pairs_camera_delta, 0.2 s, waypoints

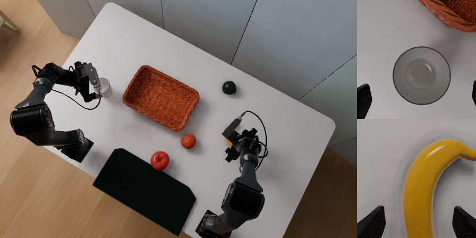R 237 102 1349, -4 4 100, 68 -73 5, 70. L -332 -138 1328, 42 7 90, 32 92 -21, 99. Camera 1391, 0 -22 -98

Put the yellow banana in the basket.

R: position x=+1 y=+1 z=+17 rotation rx=+0.5 ry=-0.4 rz=+0.3 grip=+1 | L: grip=+1
